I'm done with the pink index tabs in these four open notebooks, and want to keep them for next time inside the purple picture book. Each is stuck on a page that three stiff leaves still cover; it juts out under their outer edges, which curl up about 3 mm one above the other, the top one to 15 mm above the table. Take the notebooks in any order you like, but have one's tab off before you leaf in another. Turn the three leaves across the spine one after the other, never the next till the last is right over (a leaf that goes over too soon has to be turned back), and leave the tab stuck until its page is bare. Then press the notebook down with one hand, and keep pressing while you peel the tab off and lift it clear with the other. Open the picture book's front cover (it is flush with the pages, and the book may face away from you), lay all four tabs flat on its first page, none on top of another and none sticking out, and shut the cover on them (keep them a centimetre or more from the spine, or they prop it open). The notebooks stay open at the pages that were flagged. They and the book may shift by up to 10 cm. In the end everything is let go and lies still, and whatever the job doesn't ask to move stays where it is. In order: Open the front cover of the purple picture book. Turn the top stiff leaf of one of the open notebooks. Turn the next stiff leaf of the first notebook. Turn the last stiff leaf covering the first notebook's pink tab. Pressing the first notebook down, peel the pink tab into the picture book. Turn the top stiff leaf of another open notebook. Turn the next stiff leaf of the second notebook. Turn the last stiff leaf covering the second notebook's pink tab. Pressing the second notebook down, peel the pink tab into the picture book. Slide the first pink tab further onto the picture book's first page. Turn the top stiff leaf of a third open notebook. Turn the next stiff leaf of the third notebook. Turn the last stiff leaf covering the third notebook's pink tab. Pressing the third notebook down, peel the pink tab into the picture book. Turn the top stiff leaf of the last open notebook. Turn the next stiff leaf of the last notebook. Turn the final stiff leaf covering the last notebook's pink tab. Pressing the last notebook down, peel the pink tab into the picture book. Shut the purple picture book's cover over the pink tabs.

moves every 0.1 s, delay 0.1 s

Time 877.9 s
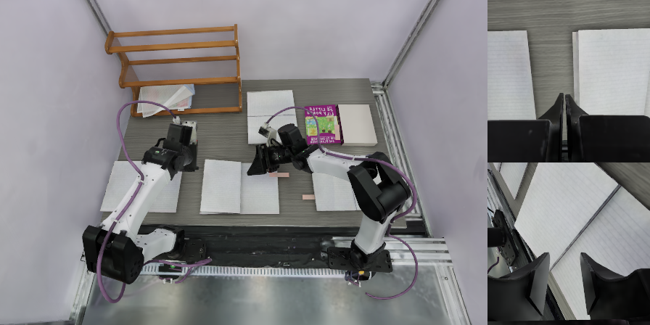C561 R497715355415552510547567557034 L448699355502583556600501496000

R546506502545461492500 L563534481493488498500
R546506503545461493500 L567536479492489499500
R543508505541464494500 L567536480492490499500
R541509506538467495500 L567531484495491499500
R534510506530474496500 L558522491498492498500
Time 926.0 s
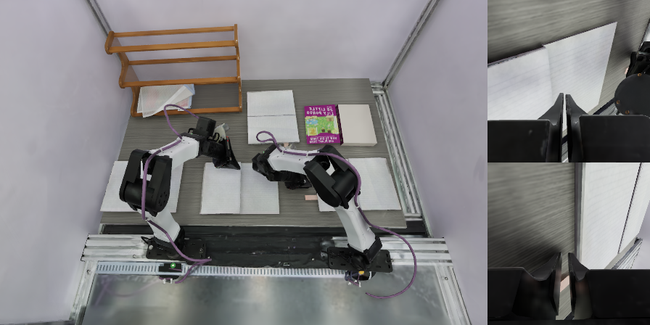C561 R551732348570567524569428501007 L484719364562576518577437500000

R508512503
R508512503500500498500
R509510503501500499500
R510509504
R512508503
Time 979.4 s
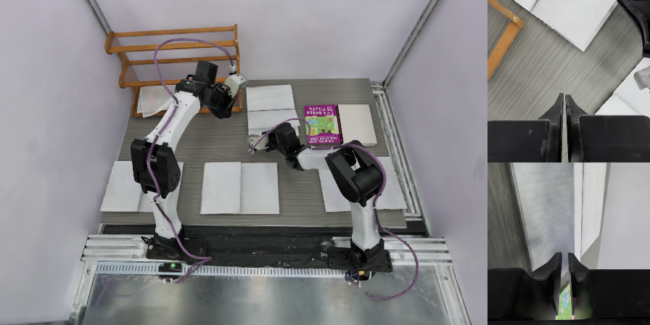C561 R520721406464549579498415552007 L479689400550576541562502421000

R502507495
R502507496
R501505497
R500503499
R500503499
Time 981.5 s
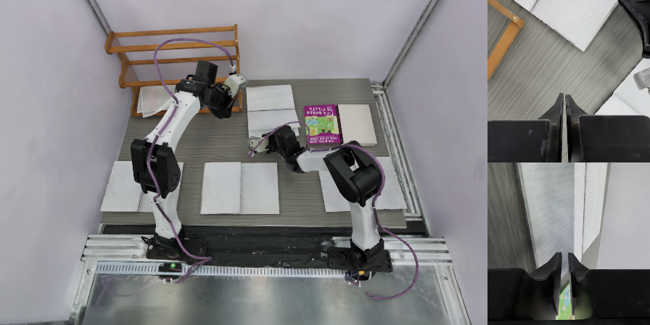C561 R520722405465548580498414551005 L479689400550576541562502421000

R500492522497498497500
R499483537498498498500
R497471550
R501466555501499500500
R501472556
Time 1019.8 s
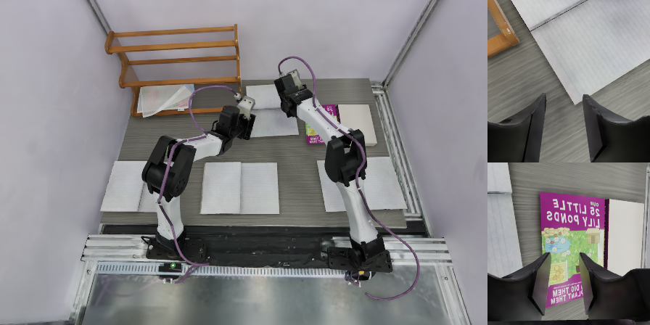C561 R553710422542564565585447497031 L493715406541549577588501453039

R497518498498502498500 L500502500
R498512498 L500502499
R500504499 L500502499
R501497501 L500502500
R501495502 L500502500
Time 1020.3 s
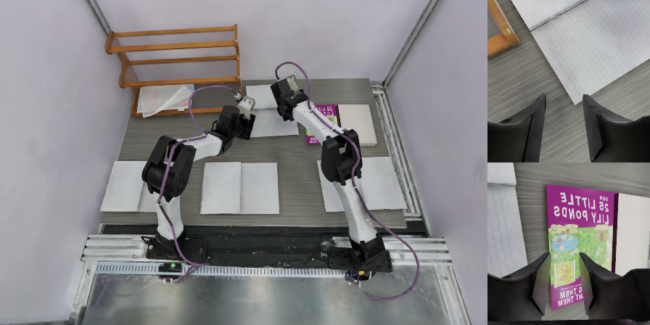C561 R552716421544564562584445497031 L493715406541549577588501453039

R501496502 L500502500
R501496501
R501498501 L500502500
R501498501
R501498501
R501498501
R501498501
R500498501
R500498501
R500498501
R500498501
R500498501
R500498501
hold
R500502501501499497500
R500506503502500494500
R498515502502500490500
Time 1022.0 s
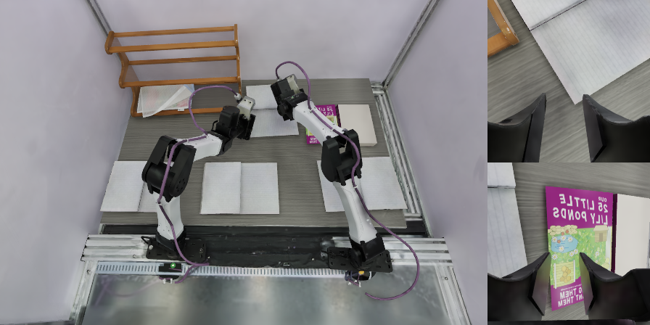C561 R552715422545563563584445496031 L493716406541549577588501453039

R497525500501500487500
R501538499499500490500
R506552498496499494500
R510552495494499496500
R512543495495499497500
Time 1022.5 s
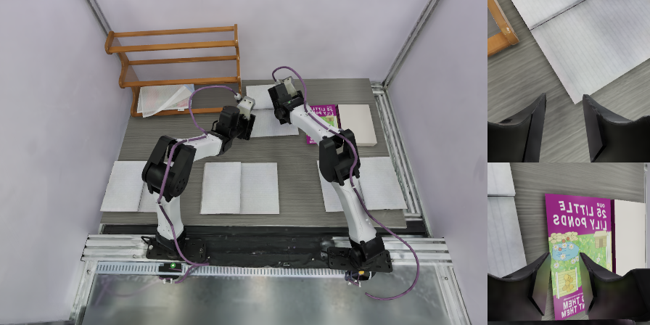C561 R552719423549558566580440493031 L493716406541550577588501453039

R508536496496499498500
R508534496496499498500
R507529496496499498500
R507527496496499499500
R507521496496499499500
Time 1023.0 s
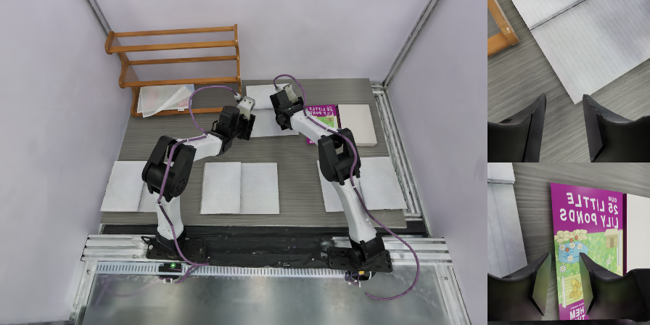C561 R554726423549558565579439494031 L493716406541550577588501453039

R508516496496499499500
R510514495496498499500
R511512494496498499500
R512509493496498499500
R511500495497498500500
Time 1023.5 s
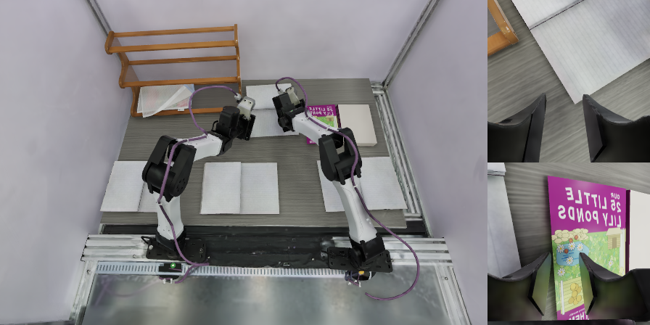C561 R557729422550558564578438494031 L493716406541550577588501453039

R513495494496498500500
R515492492495498500500
R514485491495498499500
R512479489494499498500
R513469489495499497500
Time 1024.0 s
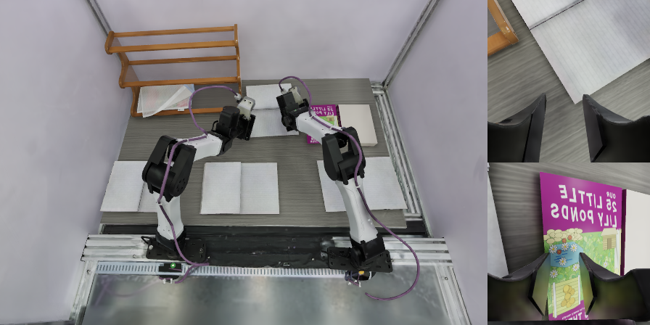C561 R560728422550559564579438496031 L493716406541550577588501453039

R514462490495499497500
R517458494497500498500
R519455497500500499500
R517466497
R513479496
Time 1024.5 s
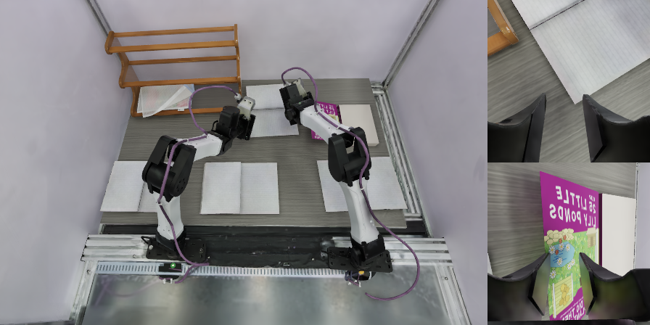C561 R562716421550559564578438496031 L493716406541550577588501453039

R508491495
R503498495496499499500
R502499495496499499500
R501498495497499499500
R500497498
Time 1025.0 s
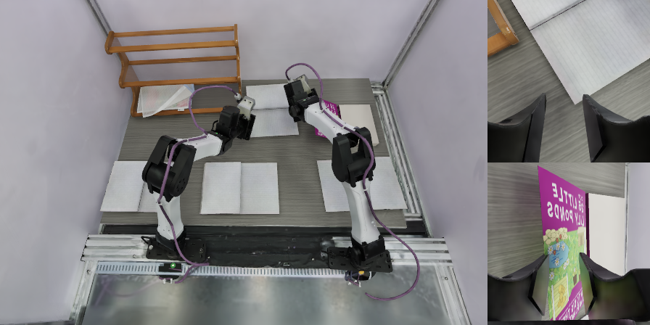C561 R565713420551559563577437496031 L493716406541550577588501453039

R499496500
R499495501
R499495501
R499496502
R499496502
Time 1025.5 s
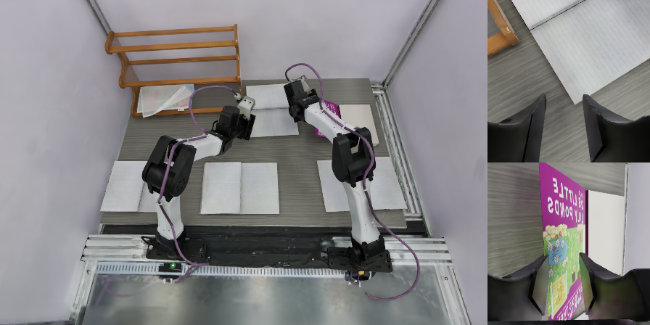C561 R565713419551560562577436498031 L493716406541550577588501453039

R499498502
hold
hold
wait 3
R504494506498498501500
R508487512496497502500
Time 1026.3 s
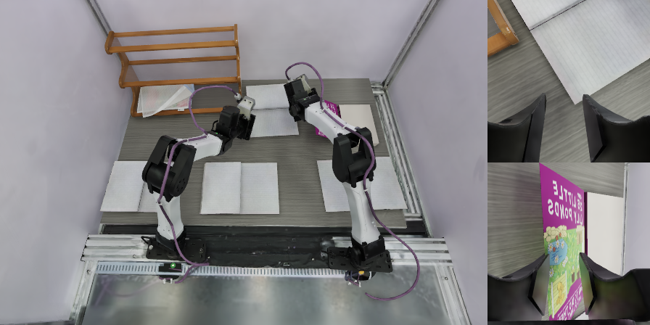C561 R565712420551559563577437498031 L493716406541550577588501453039

R521476513497496509500
R533475509498496516500
R546489500496495519500
R551490496496495520500
R550496494498495520500
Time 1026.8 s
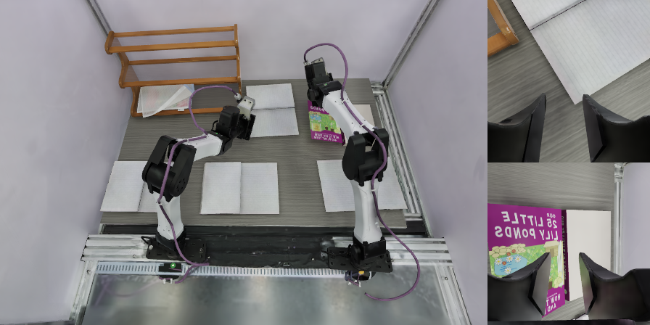C561 R577699425540564565586450496031 L493716406541550577588501453039

R545504495498494520500
R541521494497493521500
R538530497498493522500
R536536497499493523500
R534537498501493523500
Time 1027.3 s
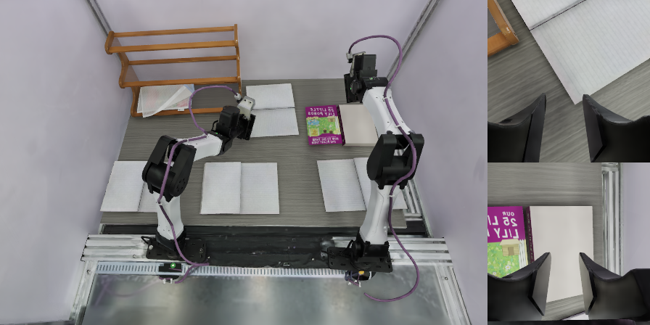C561 R601698423525571565596471495031 L493716406541550577588501453039

R528537499502494523500
R523537500503494522500
R517539501503495520500
R513545500502496519500
R507551498500496518500
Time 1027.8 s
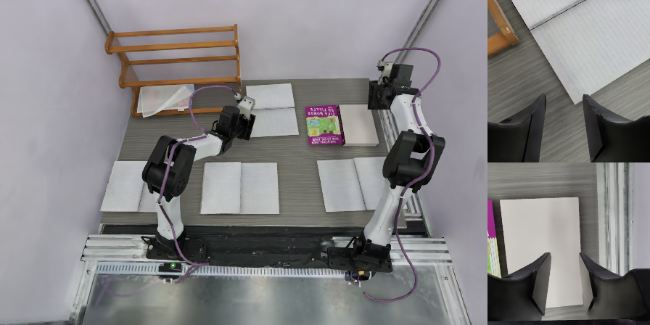C561 R618706420508573568600494494031 L493716406541550577588501453039

R504557497497497516500
R502556496495497512500
R502554494493498509500
R502543490492498508500
R503532489491499507500
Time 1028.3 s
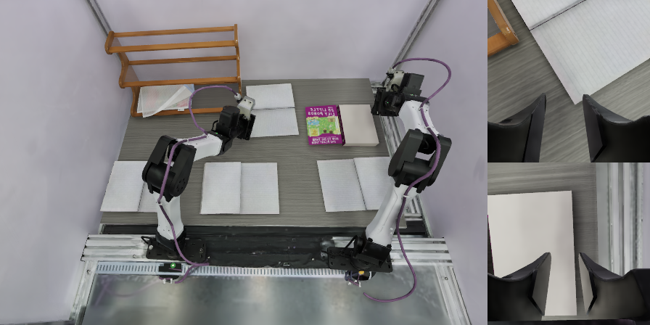C561 R623714419500573568600505495031 L493716406541550577588501453039

R500516487490499507500
R498503486489499507500
R491478497495498505500
R485461506499497503500
R485476504499497503500
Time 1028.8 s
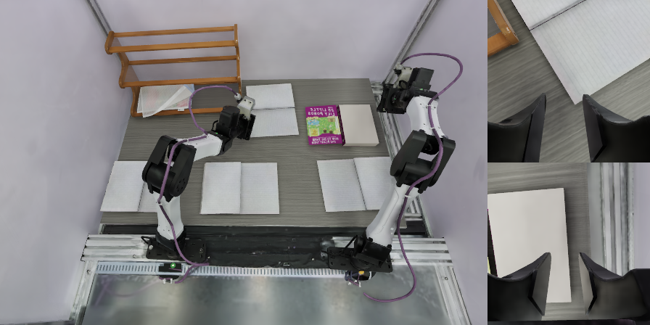C561 R626706418500574567600506493031 L493716406541550577588501453039

R487494501497498504500
R486518496494498505500
R485525494492498505500
R486522498494498504500
R487521499495498504500
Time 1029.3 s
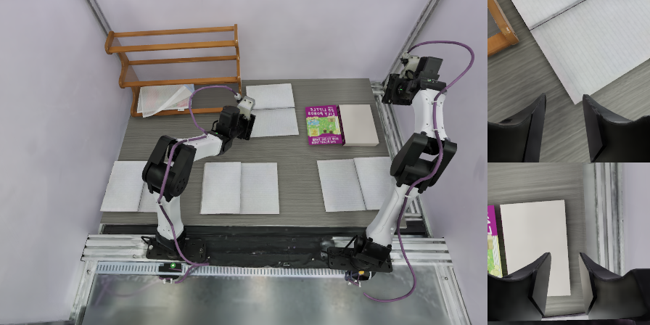C561 R626697418501573569600505493031 L493716406541550577588501453039

R489520500496498504500
R492519500496499504500
R496518499496500503500
R499517499497500502500
R499511498
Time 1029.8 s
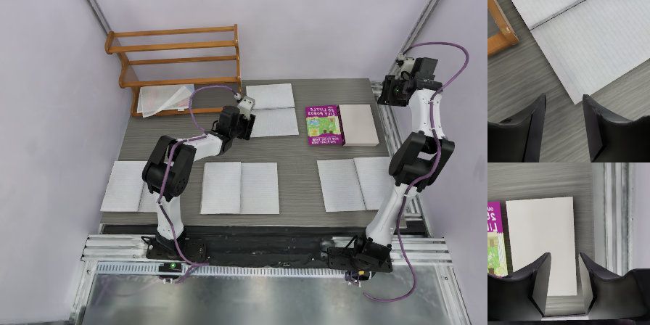C561 R623700419498575567600508495031 L493716406541550577588501453039

R500503499
R501496502
R502494503
R502494503
R502494503
R502494503
R502494503
R502494503
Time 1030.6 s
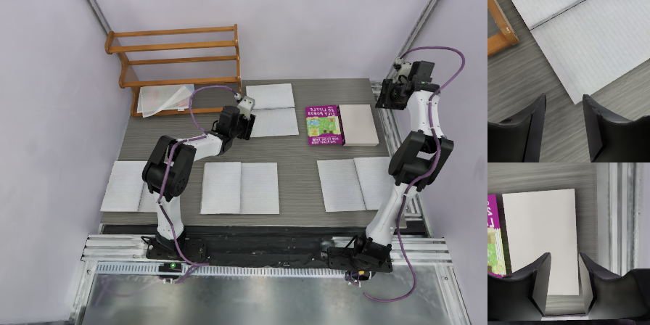C561 R622704418496576564599509495031 L493716406541550577588501453039

R501495502
R501495502
R501496501
R501496501
R501496501
R501496500
R501497500
